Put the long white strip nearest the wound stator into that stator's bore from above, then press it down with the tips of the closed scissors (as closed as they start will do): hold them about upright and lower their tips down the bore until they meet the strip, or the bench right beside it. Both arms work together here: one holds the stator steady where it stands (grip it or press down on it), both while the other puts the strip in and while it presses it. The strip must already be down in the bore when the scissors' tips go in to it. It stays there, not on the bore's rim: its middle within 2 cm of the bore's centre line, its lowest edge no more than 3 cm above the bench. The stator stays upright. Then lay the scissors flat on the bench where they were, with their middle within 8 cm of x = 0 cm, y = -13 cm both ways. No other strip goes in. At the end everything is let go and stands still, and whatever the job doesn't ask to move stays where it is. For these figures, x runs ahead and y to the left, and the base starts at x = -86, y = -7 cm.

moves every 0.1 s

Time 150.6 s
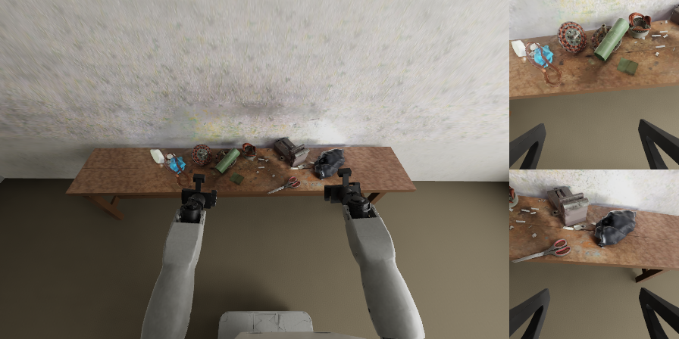C553 R591676361508560580599486500089e584649210 L445682359492562578599515499089e452649206 E500553

R488508496493489499500 L516503488503501495482 E500499
R473515493487478498500 L534503478507503490482
R472518491484473496500 L544508468508504487473
R478516493485474495500 L548511466508504487484
R477516493484473495500e560479531 L544508469508503487474
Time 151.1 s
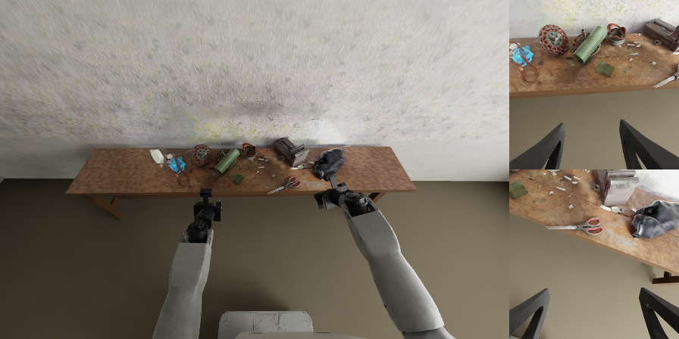C553 R577684356484575564592488537089e601645215 L459686347504554584600500496048e459649193 E500553

R475516492484472495500e556476539 L542506470508503487483
R474517492483471495500e550473546 L542505470508504487473
R477516494484471494500e542471552 L542505470508504488483e508493468
R479515497487472492494e532471554 L541505470508503488474e505492470
R478514498489471490494e522473555 L540505470508503488484
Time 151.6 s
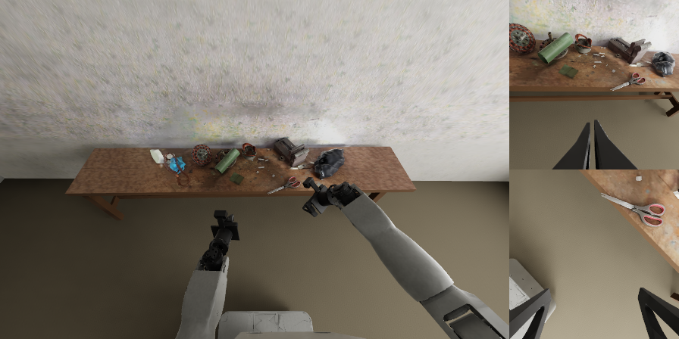C553 R562694350468590531566498575085e618635232 L481689332519539590597480488002e464646177 E500553

R474515497492469487480e512475553 L522503483505502493500
R472517496494468484484e504478552 L508501495502500497500
R469517496496466483477e496480552 L502494504e491501502
R467518496497466482486e489482551 L501491506e488502504
R466517497498466482476e481484549 L500492505
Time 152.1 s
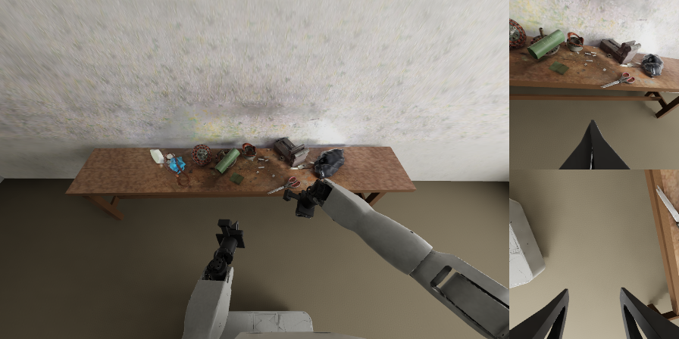C553 R551705344480598509526496597047e619627251 L484692327522537590596476487000e463644173 E500553

R464516498498466483485e474487547 L500493504
R459515498497466484477e467490545 L502494503
R459513499498468486485e462492540 L502496502
R472502505500483493492 Le492501502
R487495508501495499500 Le492501501
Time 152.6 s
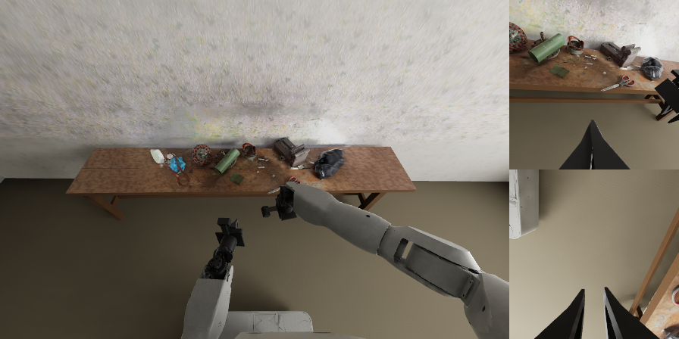C553 R535712341499600499480500598019e607624267 L485690328522535591596476486000e463644174 E500553

R501496505
R505500502 L497501500
R503500501 L499500500
hold
hold
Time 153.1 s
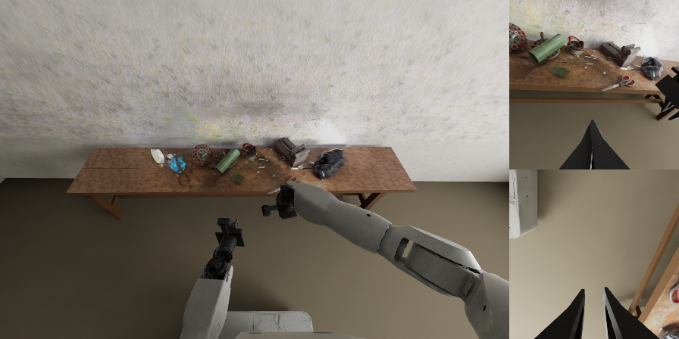C553 R536712342499600500481500598019e607624267 L484690328522535591596476486000e461644174 E500553

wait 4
B505501500
B510502500
B515503500
B518504500
B519505500
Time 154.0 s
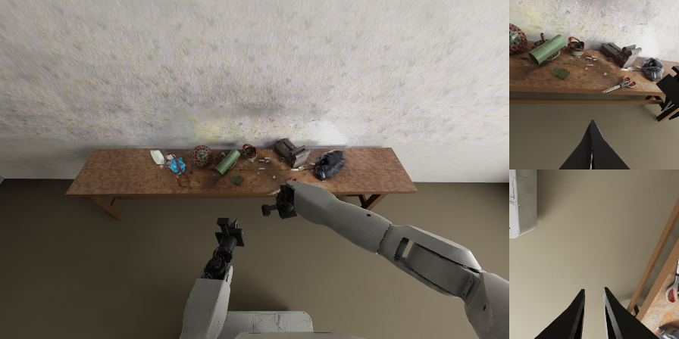C552 R531712348499600500480500598019e602624273 L479691334522535591596476486000e456645180 E500553

B520505500
B520505500
B520505500
B520505500
B520505500
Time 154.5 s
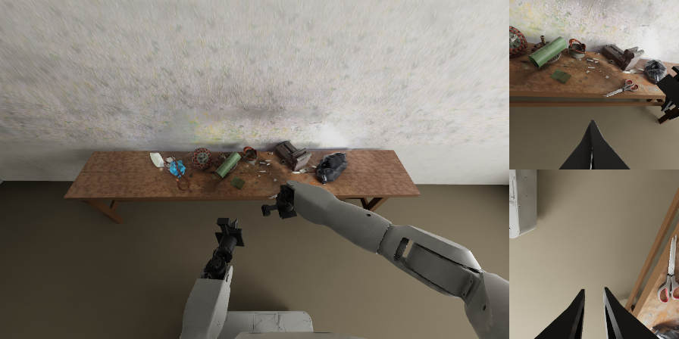C552 R536712348499600500480500598019e607624273 L484691334521535591596476487000e462645180 E500553

B520505500
B520505500
B520505500
B520505500
B520505500
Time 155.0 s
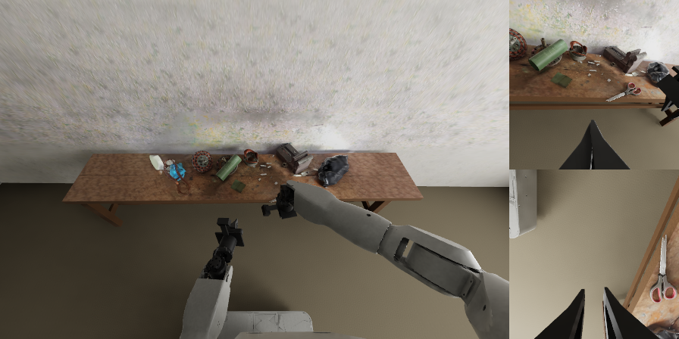C553 R532719340499600500480500598019e604631265 L481697326521535591596476487000e459652171 E500553

B520505500
B520505500
B520505500
B520505500
B520505500
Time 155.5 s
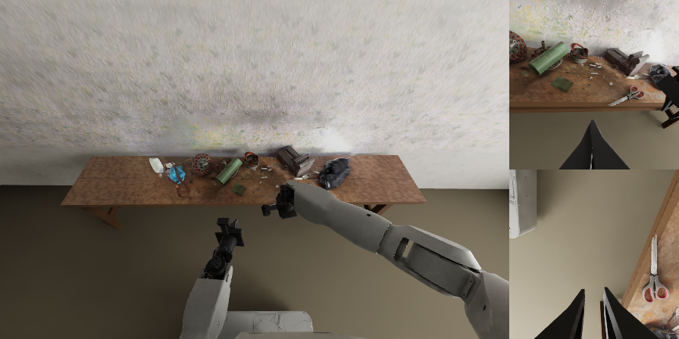C553 R533714344499600500480500598019e605626270 L482692331521535591596476487000e460647176 E500553

B519505500
B519505500
B519505500
B520505500
B520505500
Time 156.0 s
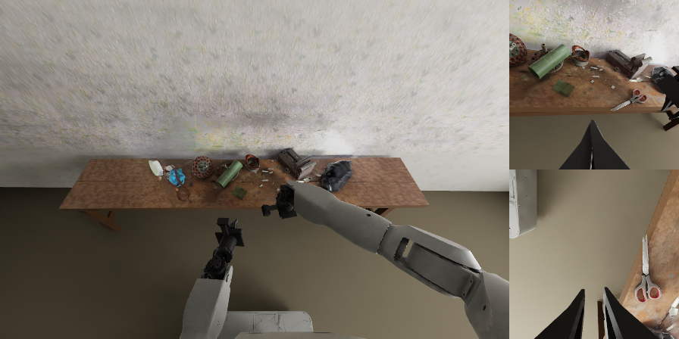C553 R530714349499600500480500598019e602626275 L478693335521535591596476487000e456647180 E500553

B520505500
B520505500
B520505500
B520505500
B520505500
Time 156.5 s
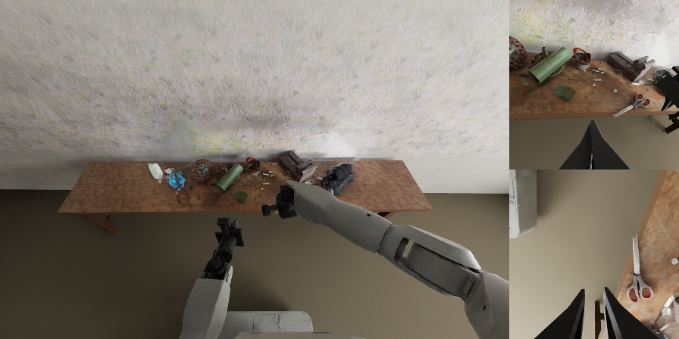C552 R535713347499600500478500598019e608625273 L484692332520535591596476488000e464646177 E500553

B520505500
B520505500
B520505500
B520505500
B520505500
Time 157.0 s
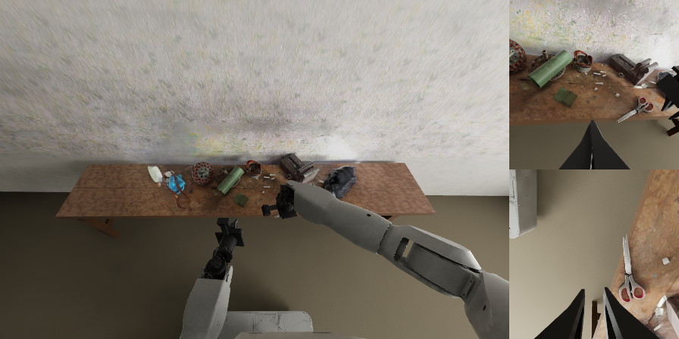C553 R534716346499600500480500598019e606628272 L482695333521535591596476487000e460649178 E500553

B520505500
B520505500
B520505500
B520505500
B520505500
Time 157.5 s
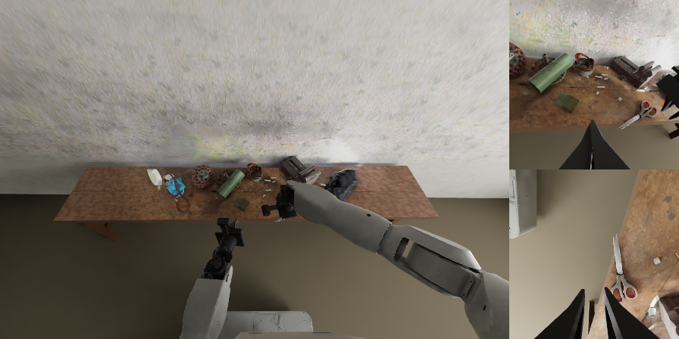C552 R538714346499600500479500598019e611626273 L486693332520535591596476488000e466647177 E500553

B520505500
B520505500
B520505500
B520505500
B520505500
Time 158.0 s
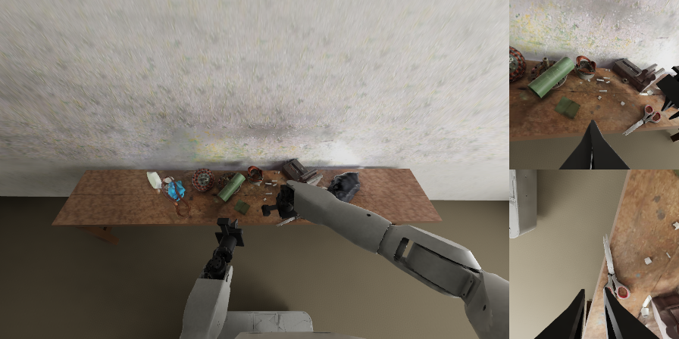C553 R537715342499600500479500598019e609627268 L485694328520535591596476488000e464648173 E500553

B520505500
B519505500
B519505500
B519505500
B520505500
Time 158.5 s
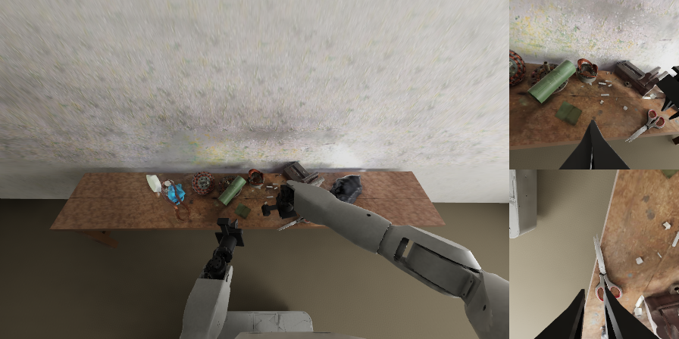C553 R536713344499600500479500598019e609625271 L485691330520535591596476488000e464646175 E500553

B520505500
B520505500
B520505500
B520505500
B520505500
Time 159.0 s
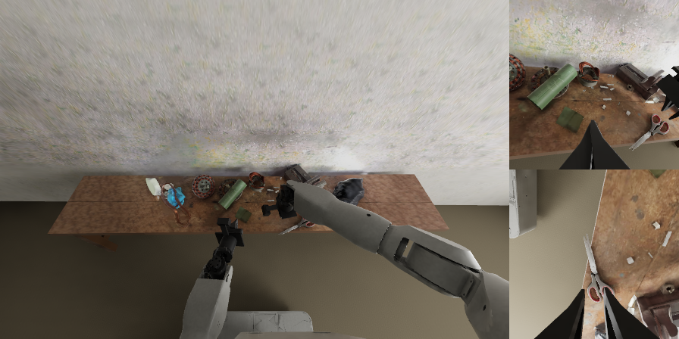C553 R532716342499600500479500598019e605627268 L481694328521535591596476487000e460648173 E500553

B520505500
B520505500
B520505500
B520505500
B520505500
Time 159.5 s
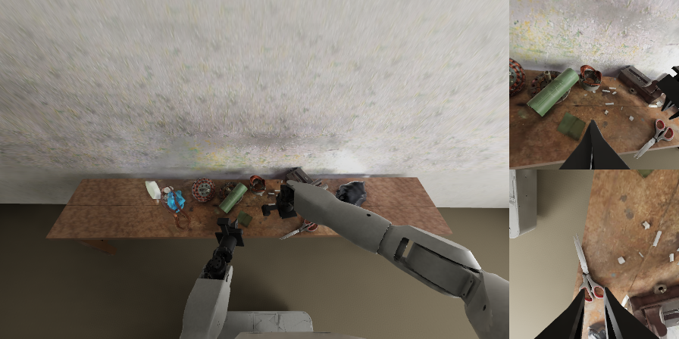C553 R533711341499600500481500598019e604623266 L482690328522535591596476486000e457644174 E500553

B520505500
B520505500
B520505500
B520505500
B520505500
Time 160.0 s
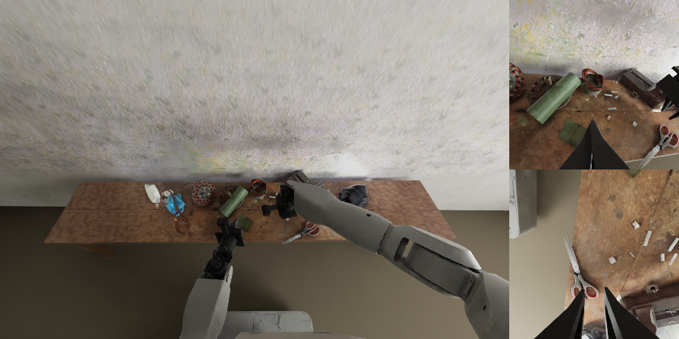C553 R534718346499600500479500598019e606630272 L482697331520535591596476488000e461651176 E500553

B520505500
B520504500
B520504500
B520505500
B520505500
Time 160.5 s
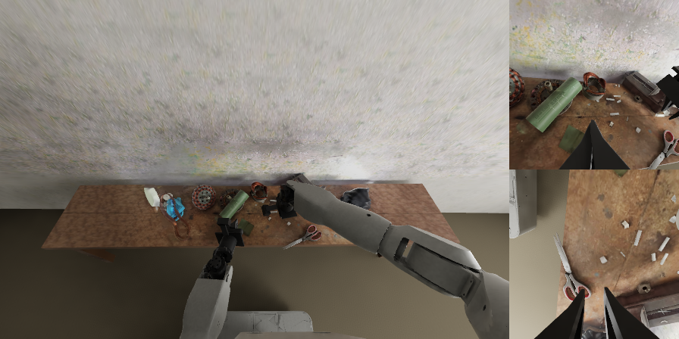C553 R539717341499600500479500598019e611629267 L488696327521535591596476487000e467650173 E500553

B520505500
B520505500
B520505500
B519505500
B519505500
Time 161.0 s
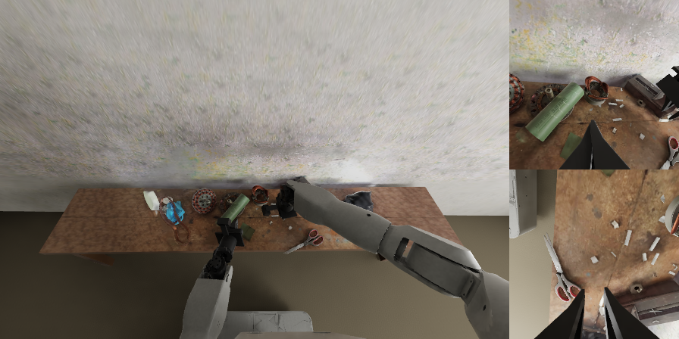C553 R530713346499600500480500598019e601625271 L478692332521535591596476487000e456646177 E500553

B519505500
B520505500
B520505500
B520505500
B520505500
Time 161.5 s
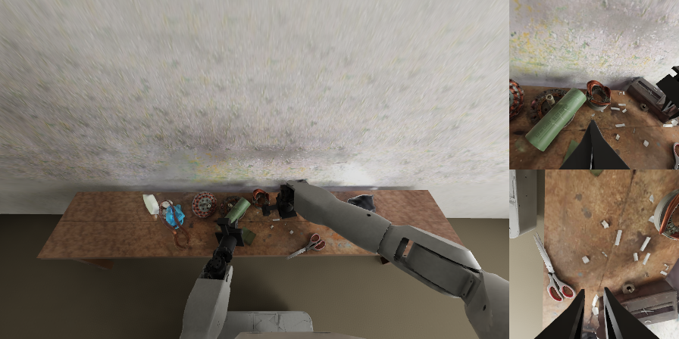C552 R535712348499600500477500597019e609624275 L484691333519535592597476490000e466645177 E500553

B520505500
B520505500
B520505500
B520505500
B520505500
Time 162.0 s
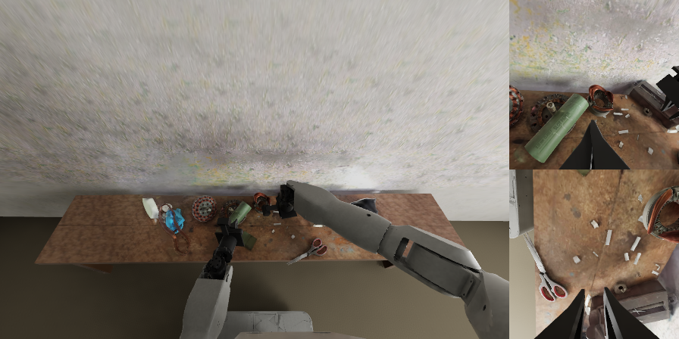C553 R532714345499600500480500598019e604626271 L481693331521535591596476487000e459647176 E500553

B520505500
B520505500
B520505500
B520505500
B520505500
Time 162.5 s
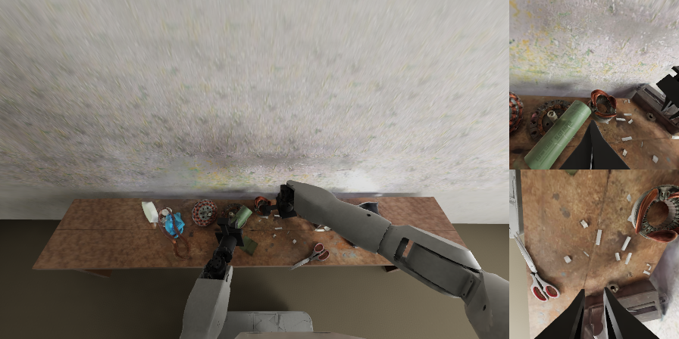C552 R534714342499600500479500598019e607625268 L483692328521535591596476487000e462646173 E500553

B520505500
B520505500
B520505500
B520505500
B520505500
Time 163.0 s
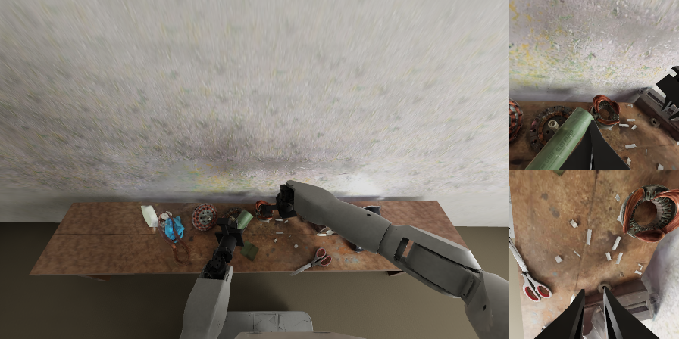C553 R536716347499600500480500598019e608628273 L484694333521535591596476487000e463648178 E500553

B520505500
B520505500
B520505500
B519505500
B519505500
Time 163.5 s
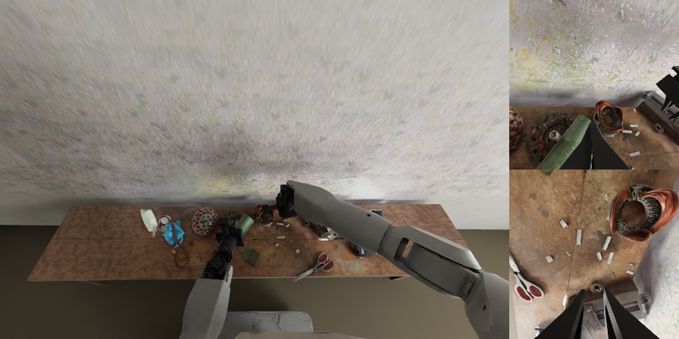C553 R532716344499600500479500598019e604628270 L481694330521535591596476487000e459649175 E500553

B519505500
B520505500
B520505500
B520505500
B520505500
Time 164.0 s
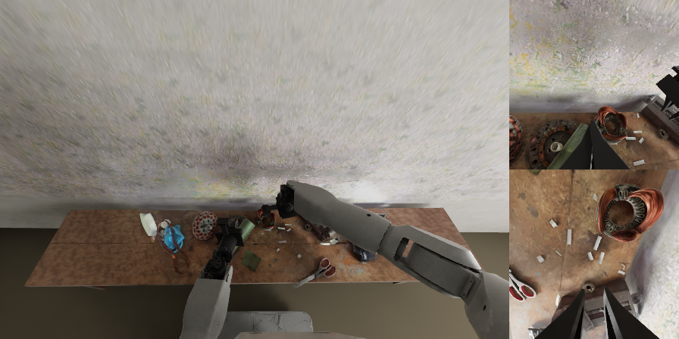C553 R535716348499600500481500598019e606628273 L483695335522535591596476486000e459649180 E500553

B515504500
B510503500
B506502500
hold
hold
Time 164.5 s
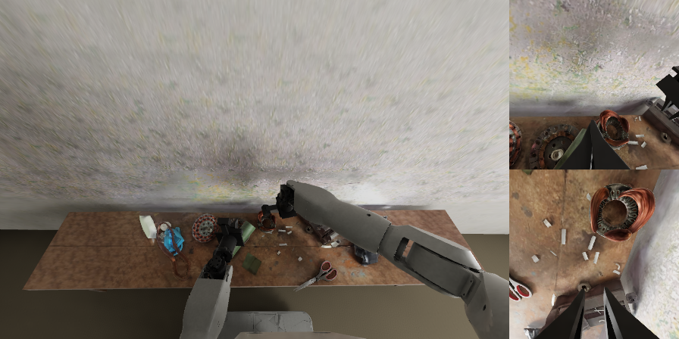C552 R535711348499600500479500598019e607624274 L483690334521535591596476487000e461645179 E500553

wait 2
R500507500e499507500 L501508500e500507500
R500514500e499514500 L500515500e500514500
R499521499e499521500 L500521500e500520500
R499523499e499523500 L500523500e500523500
R499524500e500524500 L500523500e500524500
R500523500e500523500 L500523500e500524500
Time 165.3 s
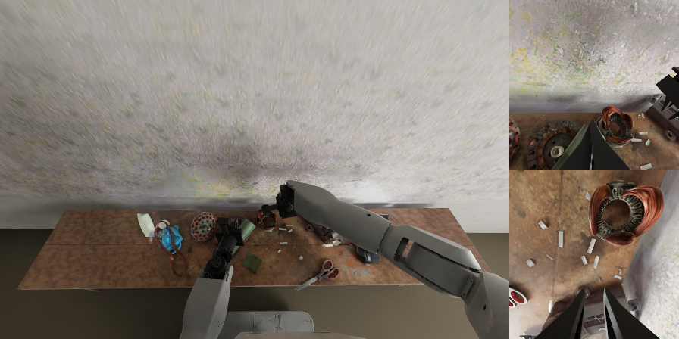C552 R529710346499600500479500598019e601622272 L478689332521535591596476487000e456643177 E500553

R500523500e500523500 L500524500e500524500
R500524500e500523500 L500524500e500523500
R500523500e499523500 L500523500e500523500
R500523500e500524500 L500523500e500523500
R500518499e500518500 L500517500e500518500
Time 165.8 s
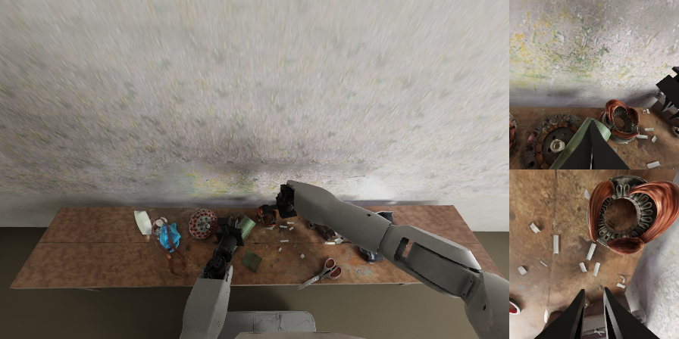C552 R530714346500600500480500598019e601625270 L478692332522535591596476486000e455646178 E500553

R499511500e500511500 L500512500e500512500
R499506500e500507501 L500507500e500507500
R500505500e500506501 L500504501e500506500
R500505500e501506500 L500504501e500507500
R500505499e501507501 L500504501e500508500
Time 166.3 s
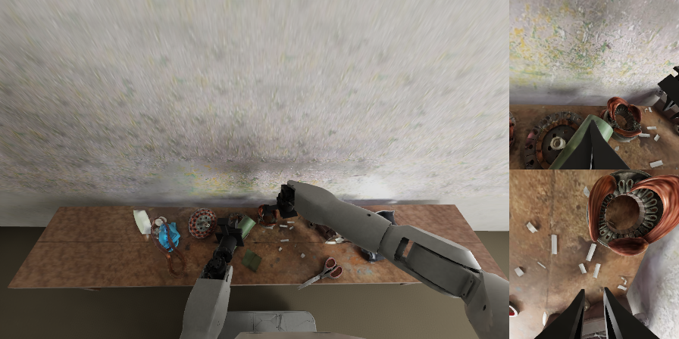C553 R536718340500600500480500598019e607629265 L483697325521535591596476487000e461650171 E500553

R500506500e501507501 L501506500e500508500
R499505500e500506500 L501505500e500506500
R499504500e500506501 L500505500e500506500
R499504500e501506501 L500504500e500507500
R499505499e501507501 L500505500e500508500
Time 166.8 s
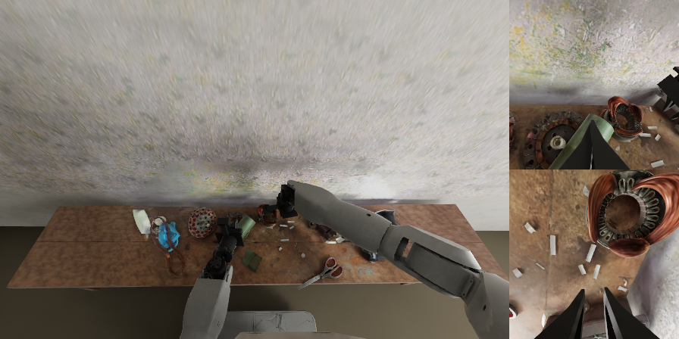C553 R536718340500600500480500598019e607629265 L483697326521535591596476487000e461650171 E500553

R500506500e501507500 L501507500e500508500
R499505499e500506500 L501506500e500506500
R499505499e500505501 L500505500e500506500
R500505500e501506501 L500505500e500507500
R499505499e501507501 L500505500e500508500
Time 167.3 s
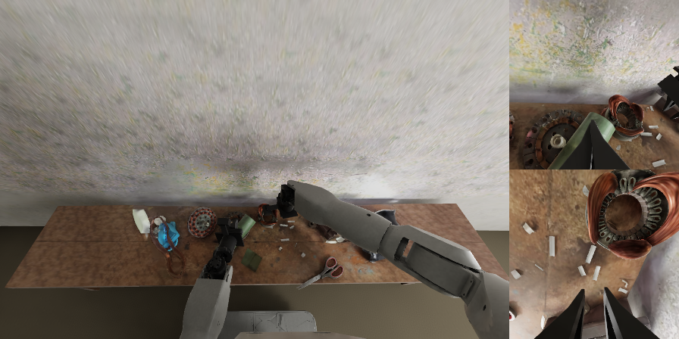C552 R538715346500600500480500598019e609626271 L486693332521535591596476487000e464647177 E500553

R500506500e500507500 L501506500e500507500
R499505500e500506500 L501505500e500506500
R499504499e500504501 L500504500e500505500
R499502499e501504501 L500503500e500504500
Re501504501 L500502500e500504500
Re501504501 L501502500e500504500
R500503500e501504501 L501502500e500504500
R500502500 L500502500
R500502499 L500502500
R500502500 L500502500
R500502500 L500502500
R500502499 L501502500
R500502500 L500502500
R500502500 L500502500
R500502500 L500502500
R500502500 L500502500
R500502500 L500502500
R500502500 L500502500
hold
R500502500
hold
R500502500
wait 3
R500502500 L500502500
R500502500 L500502500
hold
L500502500
R500502500
L500502500
R499502499 L500502500
R501506499500506500500
R504511498500512500500 L500502500
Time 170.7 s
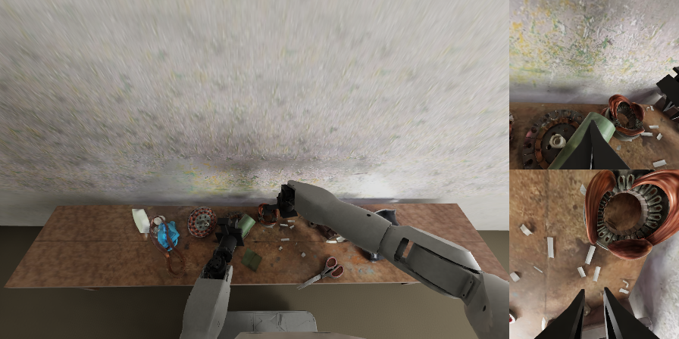C552 R539715346500600501485499599019e609627270 L486693332521535591596476487000e464647177 E500553

R505515496499515500500
R505516494499515500500 L500502500
R503516494499515500500
R502516495499515500500 L500502500
R500517496500509500506 L500502500
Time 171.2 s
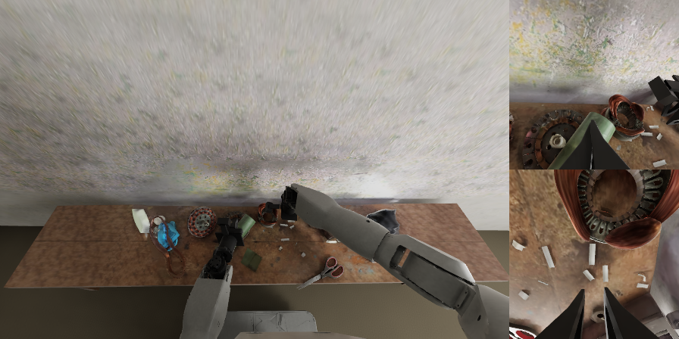C552 R542721345500600501510499599020e606631265 L486693332521535591596476487000e464647177 E500553

R498516496500502501506e489512490
R498513497e490511492
R498513497
R498512497499500500500 L500502500
R498510499
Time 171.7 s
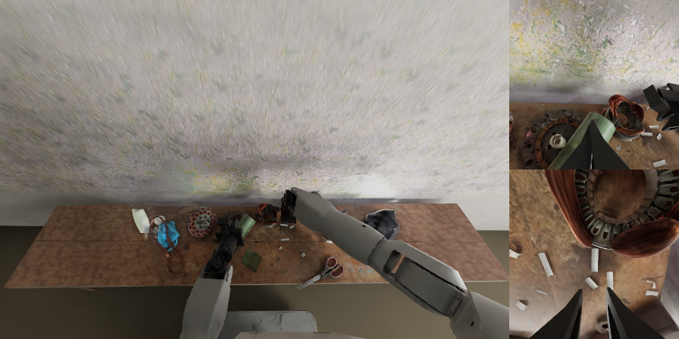C552 R542726344500600500512500599023e603634263 L486693332521535591596476487000e464647177 E500553

R498509500 L500502500
R498508500
R498506499
R498503499e496505496 L500502500
R499502500e496505496 L500502500
